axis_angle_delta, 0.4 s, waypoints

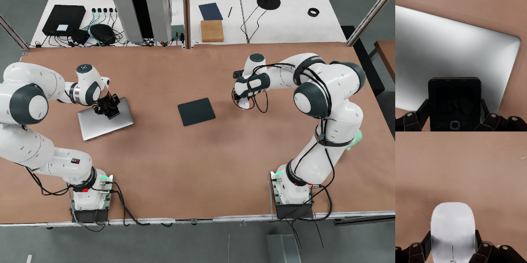R 454 -314 82, 0 0 -100, 19 -98 0, 62. L 392 464 92, -2 0 -100, 58 -81 -1, 73. Camera -292 -11 1208, 44 -2 -90, -3 -100 1

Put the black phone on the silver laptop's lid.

right position: 0.0 0.0 0.0; rotation: 0.11 0.47 -0.87 0.1; gripper: 2.3
left position: -1.5 2.3 0.7; rotation: 0.00 -0.16 0.99 4.6; gripper: 3.4
